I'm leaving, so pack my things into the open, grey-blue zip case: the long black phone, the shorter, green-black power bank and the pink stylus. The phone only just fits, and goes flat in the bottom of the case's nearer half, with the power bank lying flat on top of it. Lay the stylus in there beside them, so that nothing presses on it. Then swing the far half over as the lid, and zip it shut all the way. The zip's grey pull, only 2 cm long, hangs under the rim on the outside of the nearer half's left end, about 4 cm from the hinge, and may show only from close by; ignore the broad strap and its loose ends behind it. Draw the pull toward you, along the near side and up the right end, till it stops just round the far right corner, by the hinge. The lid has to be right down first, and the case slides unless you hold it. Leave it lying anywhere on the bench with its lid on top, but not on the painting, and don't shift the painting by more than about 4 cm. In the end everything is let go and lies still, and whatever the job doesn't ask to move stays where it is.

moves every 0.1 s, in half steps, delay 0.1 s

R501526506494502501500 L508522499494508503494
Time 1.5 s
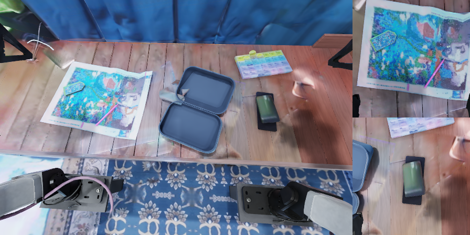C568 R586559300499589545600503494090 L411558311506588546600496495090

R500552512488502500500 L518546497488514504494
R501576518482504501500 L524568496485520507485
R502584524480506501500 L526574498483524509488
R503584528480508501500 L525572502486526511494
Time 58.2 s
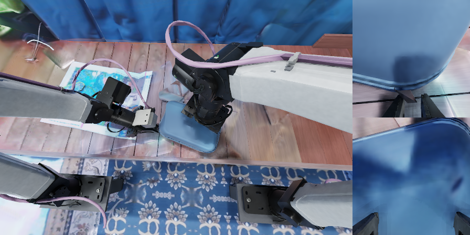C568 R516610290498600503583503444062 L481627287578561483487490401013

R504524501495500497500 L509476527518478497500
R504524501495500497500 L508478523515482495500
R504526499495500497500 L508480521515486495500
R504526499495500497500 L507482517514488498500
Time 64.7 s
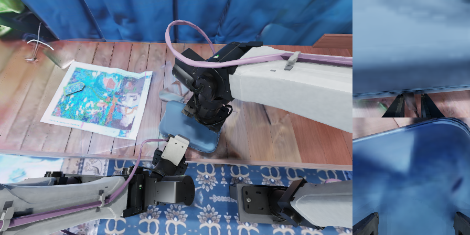C568 R516610290498600503583503444062 L504623275541558571588495453013

R502526500495500497500 L492508501503498508500
R502526500495500497500 L492506503503498506500
R502526500495500497500 L492504503
R502526500495500497500 L492504503
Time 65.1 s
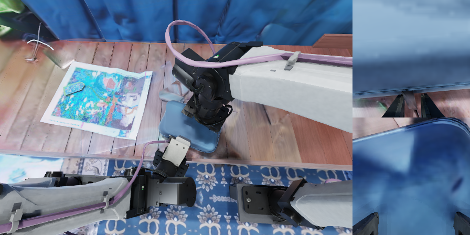C568 R516610290498600503583503444062 L504624275539558572588498453013

R502526500495500497500 L494502503
R502526500495500497500 L496502501
R502526500495500497500
R502526500495500497500
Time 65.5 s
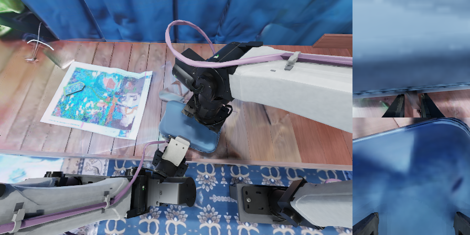C568 R516610290498600503583503444062 L503624275538558572589499454013

R502526500495500497500 L498500500500500500510
R502526500495500497500 L498500500498500500510
R505498495495498497500 L485490482498500502507
R510470488495498495500 L472480464
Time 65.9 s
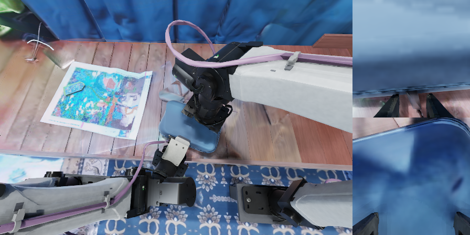C568 R516610290498600503583503444062 L503625275538558572589499454023

R528462471502496489486 L451466472491498506513
R547458454510494484486 L430454493483494507513
R565458441517492479492 L414454516478488512507
R555468450513494482500 L429478514480492513500
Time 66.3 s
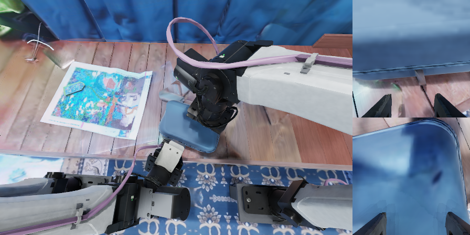C568 R519606286503600505584501445049 L498618272537560571589498455035

R557478454515496479487 L426490508475496520513
R561486453516496477487 L420494507471498523513
R573486439520494474493 L411482513467496524507
R558484456517498479500 L430484506475498518500
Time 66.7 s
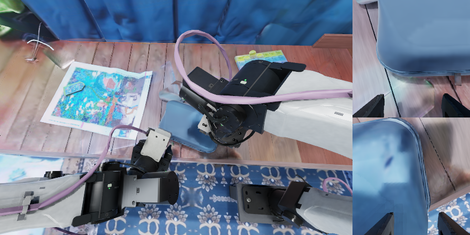C568 R528604277511599512586496450036 L488613276529569567592499461048

R551484455521498478490 L432484507471502521510
R548490447524496476490 L436478515467502522510
R547492440524494476495 L441466522466500518505
R524496439531496477500 L463456533464500514500
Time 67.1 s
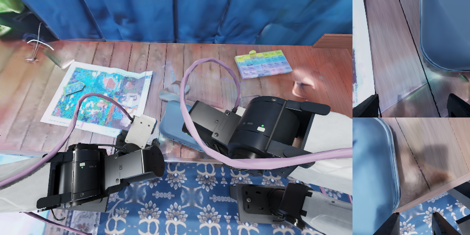C568 R534603267520595523589492455026 L476610280518578559594503467057

R501502443535498478500 L478460538460502515500
R490506451533500480500 L488466536462502512500
R475516472536500484500 L513480528459504511500
R459520486539500490500 L532492519455504511500
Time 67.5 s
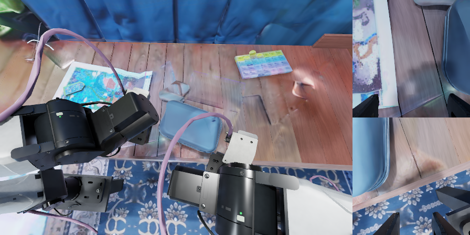C568 R531605256525589537592489463026 L473603291510587548596503474057

R453518496537498492500 L541496516459502507500
R435518511539492502500 L554502509460498503500
R423518525540490508500 L561508498460494501500
R424520529539488506500 L564510494460492501500
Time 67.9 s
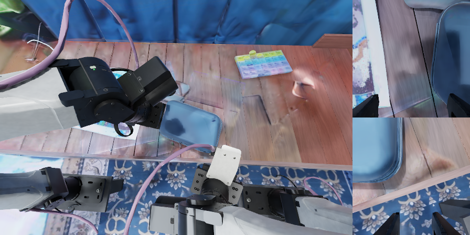C568 R525611255530580552593488465026 L481602296505594533597504475057

R422522533537486506500 L565512491462488500500
R427518534534484507500 L557510487464488500500
R435512533532484507500 L550508486467488499500
R442508530527486506500 L542508483469488499500
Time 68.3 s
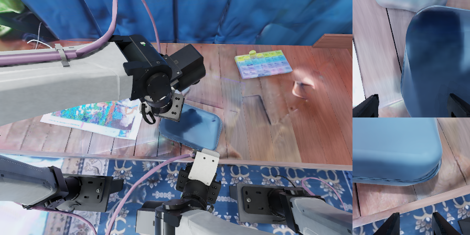C568 R515617259526571565595494470026 L492605298503598519598502479057

R453504524523488504500 L529504481473490498500
R461502521519488503500 L523502482478492500500
R466500516516490501500 L519502483480494499500
R470500515514490500500 L518502485482494499500
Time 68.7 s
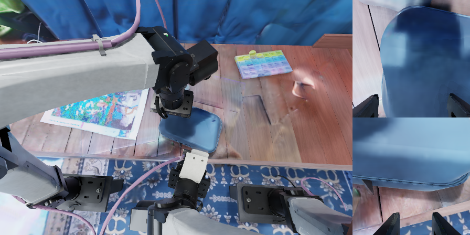C568 R509619262521566572596499473026 L498606299502599511599500483057

R472500513514490498500 L516502485484496499500
R476500512514490498500 L514502484484496499500
R476500512512492498500 L516500485484496499500
R475500510512492498500 L516500487484496499500
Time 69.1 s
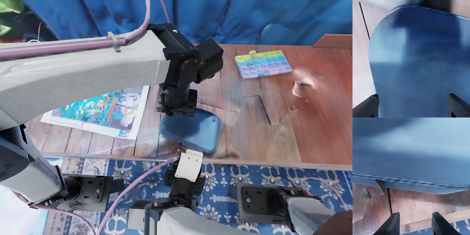C568 R506620263519563576597500476026 L501607299501600507599500485057

R479498510510492498500 L512500486486496498500
R485496507508494499500 L504500485488498500500
R491494506508496497500 L499498484490498500500
R493494505506496497500 L500498486489498498500
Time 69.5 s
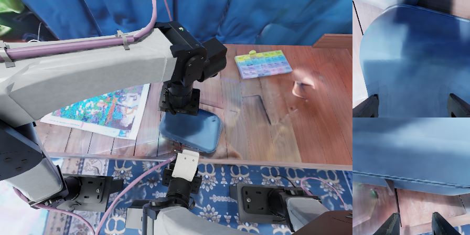C568 R504621264517561577598501478026 L502607299501600505599500486057

R494494503506496497500 L502498488491498497500
R494492503506496497500 L502498488491500497500
R496494503506498497500 L502498489492500499500
R498496502 L501498492
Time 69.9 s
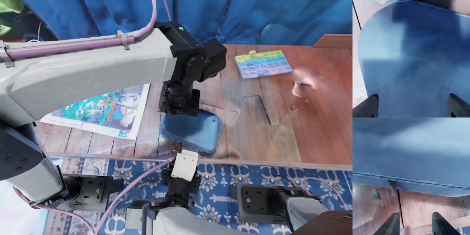C568 R503621264516560579598502479026 L502607298502600503599499487057

R502498502 L501498496
R506498501
R504498499
hold
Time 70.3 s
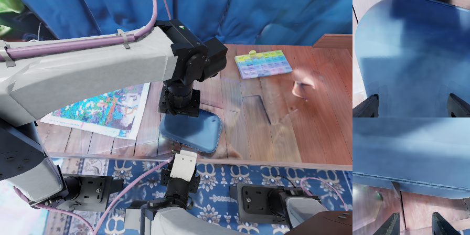C568 R503621265516558580598501479026 L503606297502600500599498487057

hold
hold
hold
hold
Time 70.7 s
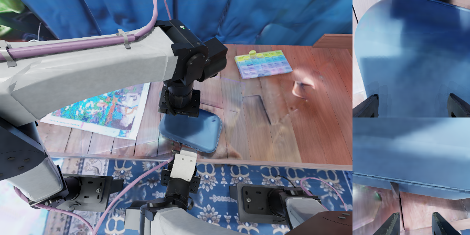C568 R503620265517558580598500480026 L503606297502600500599498487057

R489510510494510501500 L498512498
R481518521490520500500 L497524496502502500500
R476524526488526498500 L497530496
R486526527485528496500 L495530497
R497526517485524494500 L500522502
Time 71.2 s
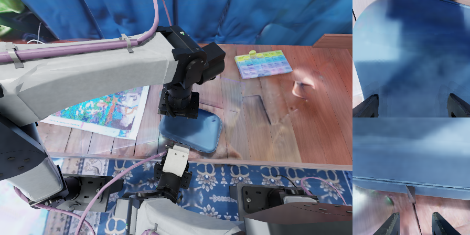C568 R498622268522559577596500472026 L502609296501600500599499487057

R503520508485518494500 L500516502
R509518507489512496500 L500520502
R513516508493510495500 L498524500
R516516510495508497500 L498528500
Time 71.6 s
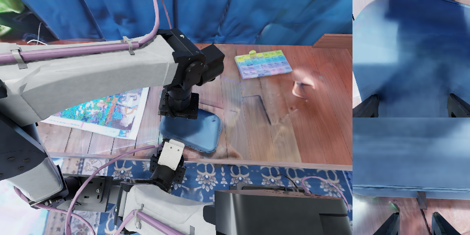C568 R497624271529561574594498466026 L502610296501600500599499487057

R514516512497506496500 L498528500
R512514514500504498500 L498528500
R512512512 L498528500
R510512509 L498528500
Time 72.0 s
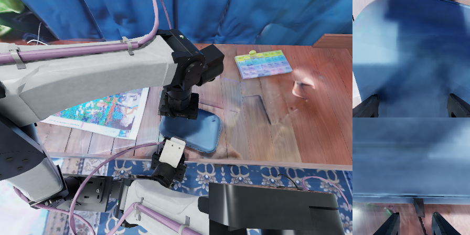C568 R498625272531561573593496464026 L502610296502600500599499487057

R507510507 L498528500
R507508507 L498528500
R507508505 L498528500
R507508507 L498528500
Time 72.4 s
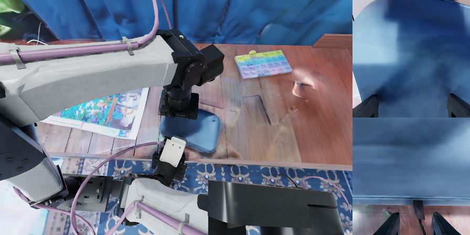C568 R498626272531561573593496463026 L502610296502600500599499487057

R505506505 L498528500
R503504504 L498528500
L498528500
L498528500
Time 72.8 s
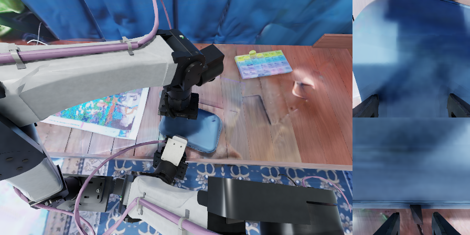C568 R499627273532561573593496463026 L502610296502600500599499487057

L498528500
L498528500
L498528500
L498528500
R502498502502500500487 L498534500
R502498502502500502487 L498540500
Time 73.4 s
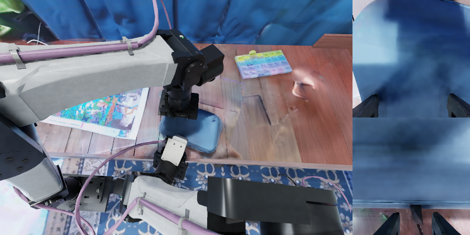C568 R499627273532561573593496463023 L502610296502600500599498487057

R506498501502500502493 L498546500
R506498499 L498550500
R510496496503498506500 L498550500
R511494494505496507500 L498550500
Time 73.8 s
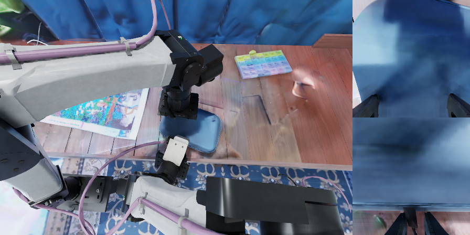C568 R501628273532560573593495463014 L502610296503600501599498487057

R519490491506494509500 L498550500
R520486489506494511500 L498550500
R522484488506492509500 L496546501
R518482489506492509500 L496540499
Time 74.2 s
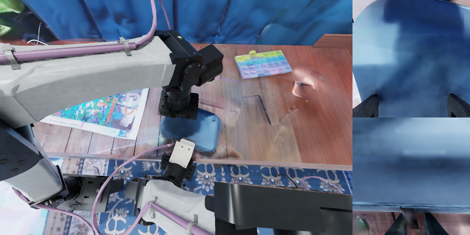C568 R505629272529559575594497466014 L502610296503600501599497487057

R511482492503494508500 L498538498
R507482493503494508500 L498534498
R505482493503494506500 L498530498
R505482493503494506500 L496528501
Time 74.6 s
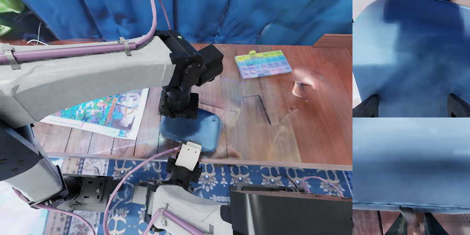C568 R508629271526558577595499468014 L502610296503600501599497487057

R507484495503496504500 L496528501
R508484497 L496528499
R506484497 L498528498
R502484500 L498528498
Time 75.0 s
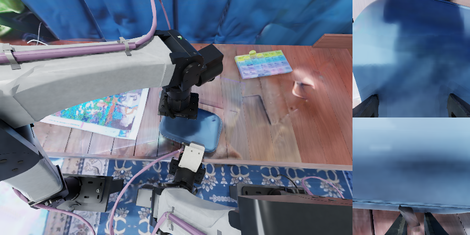C568 R510629270525558577595500470014 L502610296503600501599497487057

R500484500 L496528499
R500484500 L496528499
R500484500 L496528499
R500484500 L496528499
R498484500 L496528499
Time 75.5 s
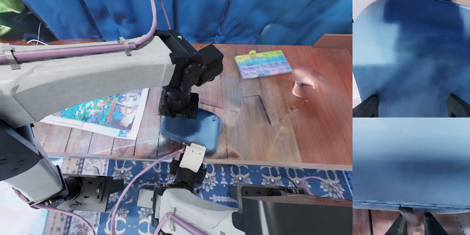C568 R510628270524558578595500470014 L502610296503600501599497487057

R500488500 L498528498
R500494500 L498528498
L496528499
L496528499
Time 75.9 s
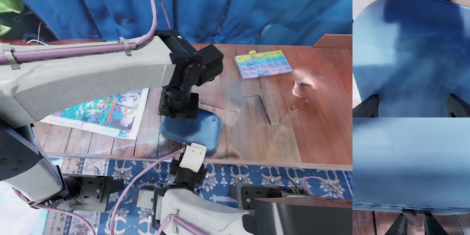C568 R510627270523558578595502470014 L502610296503600501599497487057

L496528499
L496528499
R502498498 L496534499
R504500497498498500500 L496540499
R506500497498496500500 L498546498
R509500494498494502500 L498552498
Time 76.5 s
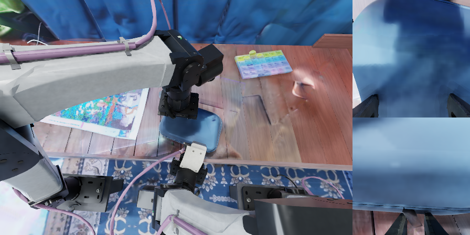C568 R511627270524558578596501471014 L502610296503600501599497487057

R513504492498492502500 L496552499
R517506491501490504500 L496550499
R516506489501488504500 L496550499
R518506487499484504500 L498550498
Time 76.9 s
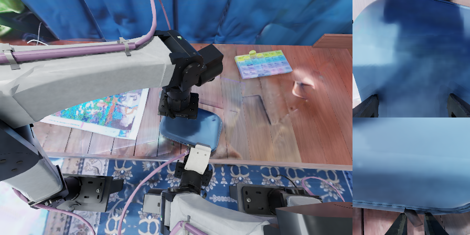C568 R514626269521558579597499475014 L502610296503600501599497487057

R514506489499480506500 L496550499
R511506492499478506500 L496550499
R501506496499478506500 L496544499
R496506499501478506500 L496538499
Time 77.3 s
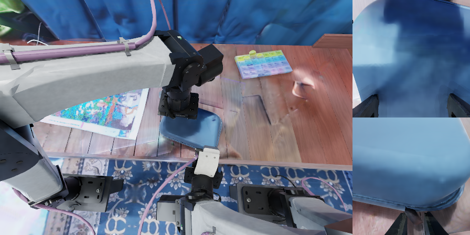C568 R519626267514558580599498485014 L502610296503600501599497487057

R494506499501476506500 L496532499
R494506499499476506500 L498528498
R496506501499480508500 L497528496
R494506501499486508500 L498528498
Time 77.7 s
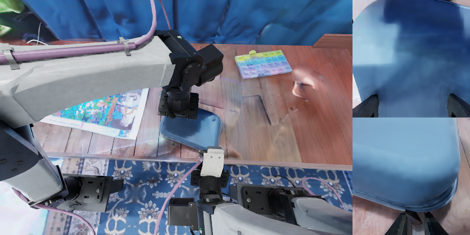C568 R522626266505559581600497496014 L502610296503600501599497487057

R494506501499488508500 L496528499
R490506500499492508500 L496528499
R488506500499496508500 L496528499
R484506499499498508500 L496528499
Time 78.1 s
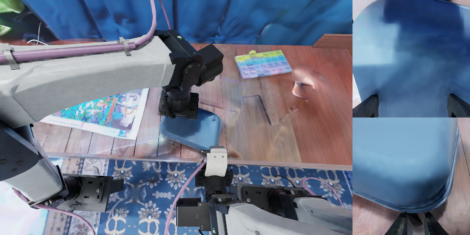C568 R524626266501559581600497501014 L502610296503600501599497487057

R484506499500498510500 L496528499
R484506499500500510500 L496528499
R486506498498500511500 L498528498
R488506498497500509500 L498528498
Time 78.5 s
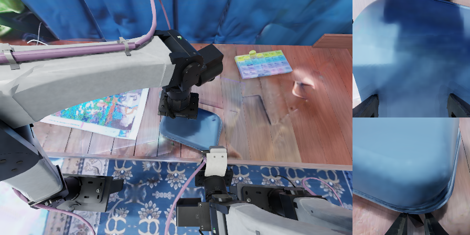C568 R523626266500558581600498502014 L502610296503600501599497487057

R489506498497500507500 L498528498
R491506497 L496528499
R496506499 L496528499
R496504499 L496528499
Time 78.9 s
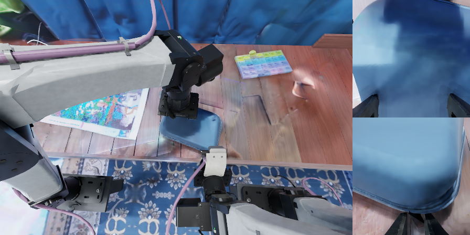C568 R522626266498558581600501502014 L502610296503600501599497487057

R498504498 L496528499
L496528499
L498528498
L498528498
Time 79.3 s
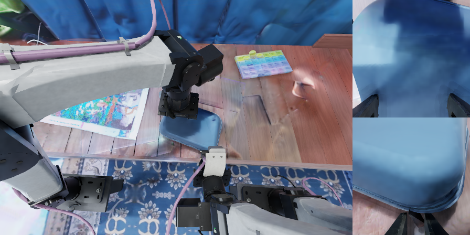C568 R521626266497559581600502502014 L502610296503600501599497487057

L498528498
L496528499
L496528499
L496528499
L498528498
L496528499
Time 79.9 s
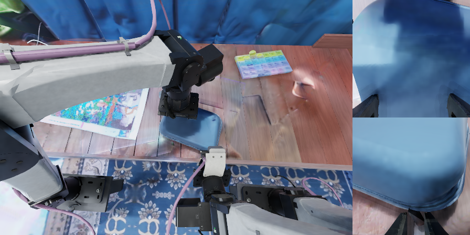C568 R521626266497559580600502502014 L502610296503600501599497487057

L496528499
R500500500498494498500 L496534499
R498502500493490497500 L498540498
R498502500494482499500 L498546498
R498498500494478503500 L496552499
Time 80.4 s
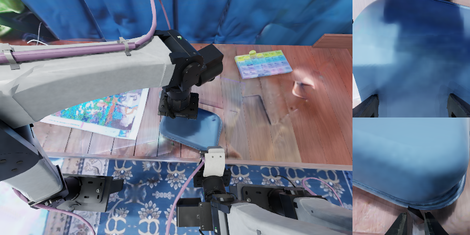C568 R522627266496561579600499505014 L502610296503600501599497487057

R498496500497476505500 L496552499
R494496501497476505500 L496550499
R494498501496474503500 L498550498
R496498501496472503500 L498550498
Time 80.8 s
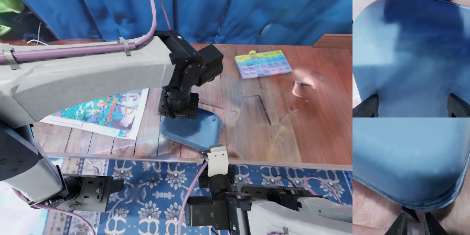C568 R523627266488563577599499516014 L502610296503600501599497487057

R496496499496468503500 L496550499
R496496499498466502500 L496550499
R493498497496464501500 L496550499
R493500497493464497500 L498550498
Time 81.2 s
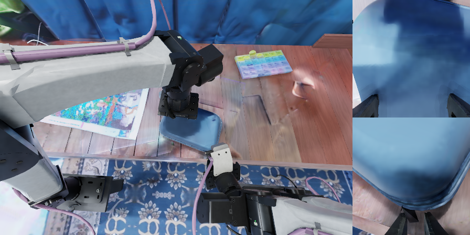C568 R526628265478565573595498530014 L502610296503600501599497487057

R493500495489464496500 L496550499
R495502493489462494500 L496550499
R501504492485460492500 L496544499
R507508493483458493500 L498538498
